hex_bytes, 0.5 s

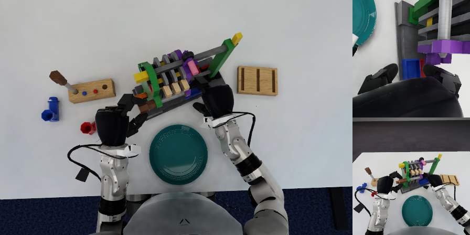R 60 637 198, -59 73 34, -28 -58 77, 45, tips -14 53 126, -16 108 124, -48 41 56. L -83 553 137, 59 55 59, -6 -70 71, 25, tips 8 61 123, 10 94 130, 47 35 55. Camera 692, 1 98 20, 100 -1 0

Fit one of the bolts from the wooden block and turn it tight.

8178058047FD8237ED76780080080080080080080080080080A7FB8085E1894BAAF89800800800800800800800800800
